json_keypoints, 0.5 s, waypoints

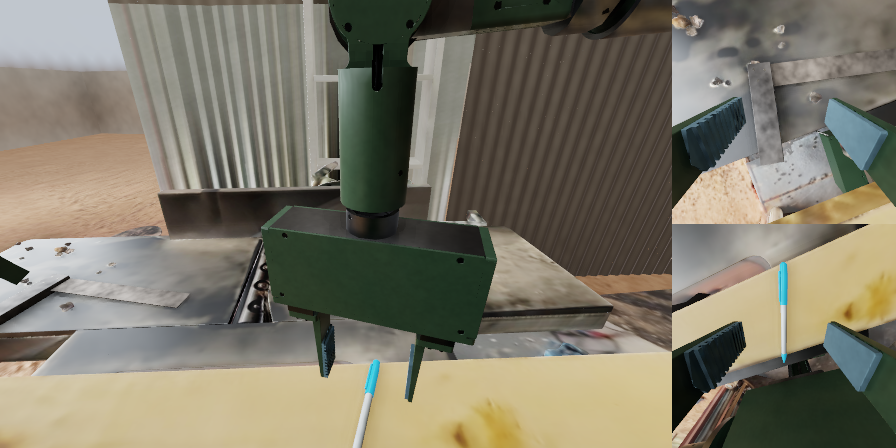R 318 -24 109, 3 -2 -100, -30 -95 1, 73. L 511 542 92, 44 -14 -89, -31 -95 0, 73. Base. Camera 128 1 347, 91 1 -42, 1 -100 -1
{"right": {"points": [314.6, -22.4, 228.4, 332.5, 19.9, 108.3, 304.4, -68.5, 108.8]}, "left": {"points": [458.9, 559.6, 198.6, 497.1, 498.0, 92.2, 525.5, 586.5, 91.8]}, "base": [0.0, 0.0, 0.000]}

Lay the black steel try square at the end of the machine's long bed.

{"right": {"points": [314.8, -22.3, 240.2, 334.8, 26.2, 120.0, 302.6, -74.8, 120.6]}, "left": {"points": [490.5, 578.6, 173.4, 544.9, 523.2, 72.1, 561.6, 608.5, 71.7]}, "base": [0.0, 0.1, 0.000]}
